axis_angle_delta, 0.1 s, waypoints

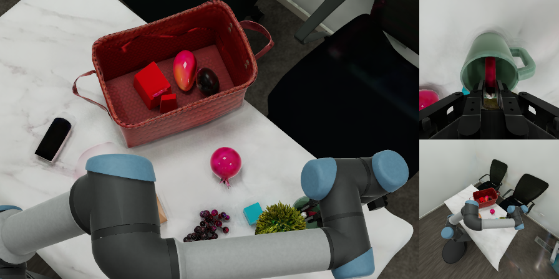R 582 -409 126, -30 23 -92, -60 -80 0, 16. Camera 240 -377 1399, 25 20 -95, 61 -79 0

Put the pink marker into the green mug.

position: -0.1 0.1 -3.0; rotation: -0.65 -0.64 -0.42 0.3; gripper: 0.0
